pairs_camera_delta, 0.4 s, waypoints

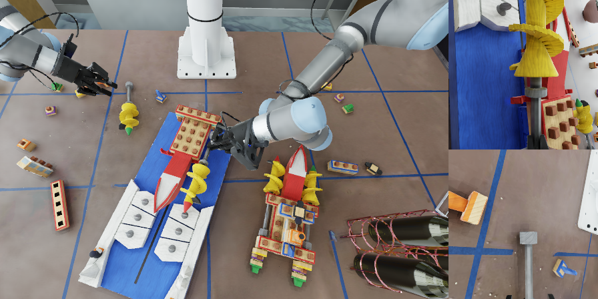R -431 -229 779, 65 26 72, 73 -49 -47, 44. L -37 -12 639, -74 21 64, -62 -58 -53, 12. Camera 705, 5 -42 -91

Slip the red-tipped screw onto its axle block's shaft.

R: position x=+0 y=+0 z=+0 rotation rx=+0.3 ry=-0.2 rz=+0.0 grip=+1 | L: position x=-6 y=-1 z=+14 rotation rx=-0.2 ry=+0.2 rz=+1.9 grip=-12
